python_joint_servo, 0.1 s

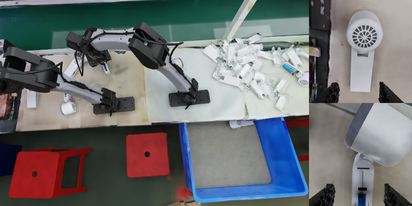R joints 65 128 104 -55 14 45, 234 232 51, 29 7 -96, 31 -95 2, 53. L joints 82 120 107 -74 15 78, 94 590 120, 26 1 -97, 6 -100 1, 43. Camera -247 12 859, 27 -3 -96, -10 -100 0
right.servo_j([1.140, 2.236, 1.818, -0.955, 0.236, 0.792])
right.gripper.move(0.053)
left.servo_j([1.436, 2.093, 1.868, -1.299, 0.254, 1.369])
left.gripper.move(0.043)

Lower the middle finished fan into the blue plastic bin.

right.servo_j([1.125, 2.250, 1.769, -0.882, 0.224, 0.790])
left.gripper.move(0.044)
